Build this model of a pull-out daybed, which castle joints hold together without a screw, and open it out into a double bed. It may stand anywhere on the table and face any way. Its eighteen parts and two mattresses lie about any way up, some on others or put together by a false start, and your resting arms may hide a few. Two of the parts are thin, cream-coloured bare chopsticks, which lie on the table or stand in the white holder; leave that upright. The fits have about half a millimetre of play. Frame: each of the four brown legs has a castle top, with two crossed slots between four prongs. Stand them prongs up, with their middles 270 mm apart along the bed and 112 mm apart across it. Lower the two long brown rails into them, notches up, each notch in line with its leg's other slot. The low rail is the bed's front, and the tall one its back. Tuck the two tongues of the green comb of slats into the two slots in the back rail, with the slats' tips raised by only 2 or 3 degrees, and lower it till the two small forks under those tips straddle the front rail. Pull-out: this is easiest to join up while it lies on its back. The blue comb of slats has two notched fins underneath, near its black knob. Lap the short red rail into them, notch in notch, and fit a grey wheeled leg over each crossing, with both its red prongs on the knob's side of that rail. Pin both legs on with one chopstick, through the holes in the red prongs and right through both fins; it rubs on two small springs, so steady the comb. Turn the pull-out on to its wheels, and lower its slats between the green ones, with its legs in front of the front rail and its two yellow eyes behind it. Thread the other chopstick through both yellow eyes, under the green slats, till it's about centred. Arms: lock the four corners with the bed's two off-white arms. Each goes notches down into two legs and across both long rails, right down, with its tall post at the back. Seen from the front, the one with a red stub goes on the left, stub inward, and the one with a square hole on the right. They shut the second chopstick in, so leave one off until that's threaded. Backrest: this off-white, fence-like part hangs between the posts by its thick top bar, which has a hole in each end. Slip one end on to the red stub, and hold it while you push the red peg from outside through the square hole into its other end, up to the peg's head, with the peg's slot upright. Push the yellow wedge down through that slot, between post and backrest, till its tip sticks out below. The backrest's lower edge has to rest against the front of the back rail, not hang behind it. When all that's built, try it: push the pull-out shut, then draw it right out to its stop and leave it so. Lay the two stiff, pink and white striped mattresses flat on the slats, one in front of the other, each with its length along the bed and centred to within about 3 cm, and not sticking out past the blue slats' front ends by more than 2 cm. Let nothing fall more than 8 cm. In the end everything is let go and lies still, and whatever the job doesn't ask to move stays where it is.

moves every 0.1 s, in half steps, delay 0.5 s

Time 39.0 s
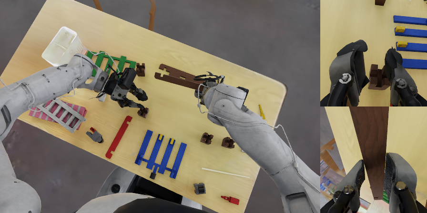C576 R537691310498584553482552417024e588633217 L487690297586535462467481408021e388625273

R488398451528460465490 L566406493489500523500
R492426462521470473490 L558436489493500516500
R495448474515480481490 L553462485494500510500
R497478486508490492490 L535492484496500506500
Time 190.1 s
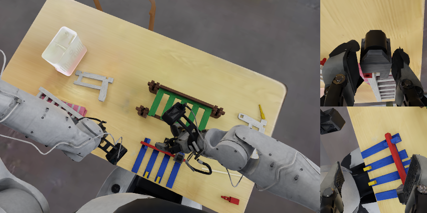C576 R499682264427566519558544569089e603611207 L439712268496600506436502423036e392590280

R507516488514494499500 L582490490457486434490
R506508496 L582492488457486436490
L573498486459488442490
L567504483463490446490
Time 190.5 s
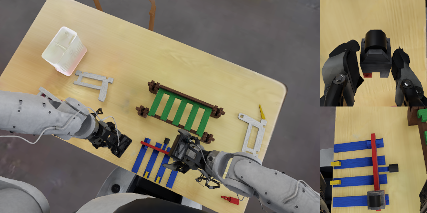C576 R504691256422553532542507591119e607616197 L459707266544587479446506416036e382592274

L545520486474494465490
L525534489485496481490
L510528498494498490490
L502524498
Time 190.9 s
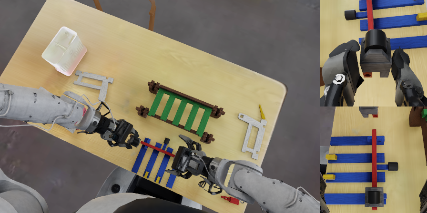C576 R505693254421551533539501592119e608617194 L477703264581547464458503409036e389602279

L500512500
hold
hold
hold
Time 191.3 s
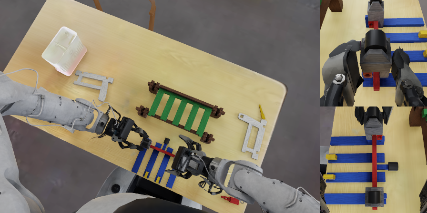C576 R505693254421552533540501592119e608617194 L484706262589526462461499408036e398615283

L500502502
L498504502
L498506502
L498508500
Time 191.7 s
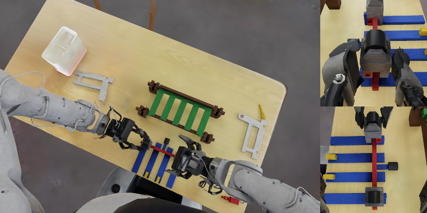C576 R505693254421552533540501592119e608617194 L484708262589526462461499408036e399618283

L500508500
L500508500
L500506500
L500508500
L500506500
L500506500
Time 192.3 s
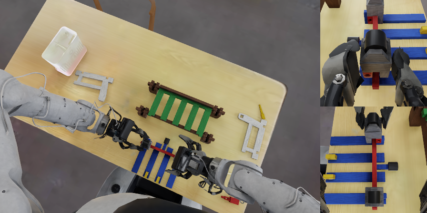C576 R505693254421552533540501592119e608617194 L483709263589526462461499408036e400619283

hold
hold
hold
hold
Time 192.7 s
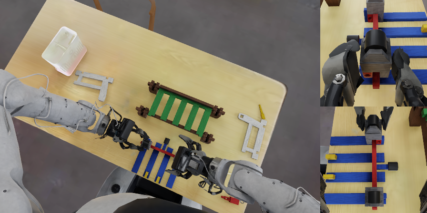C576 R505693254421552533540501592119e608617194 L483711263589526462461499408036e401620283

L500502500
L500506500500498502490
L500512500
L500516500
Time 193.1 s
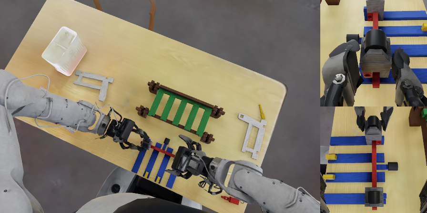C576 R505693254421552533540501592119e608617194 L483711263589526462461499408036e401620283

L500518500
L500516500
L500512498
L500508500
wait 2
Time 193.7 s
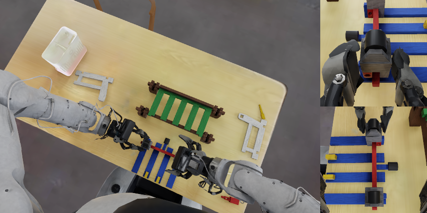C576 R505693254421552533540501592119e608617194 L484714263589527463462498408036e402622283

hold
hold
L500502500500500500514
L500502500500500500511
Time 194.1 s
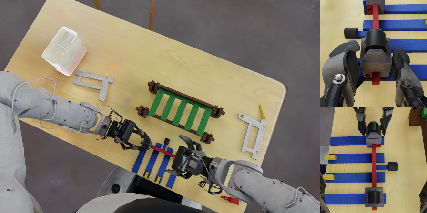C576 R505693254421552533540501592119e608617194 L484715263589526463462498408036e403623283

L498500500500500500509
hold
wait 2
L492498502
L486496505
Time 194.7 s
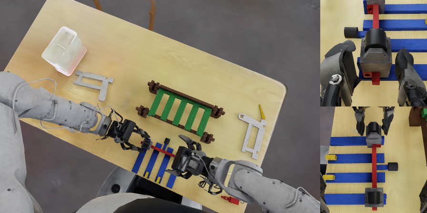C576 R505693254421552533540501592119e608617194 L484716263589526463462498408045e403623283

L469492512
L457486520
L459488520
L467492518
L482496509
L492500504
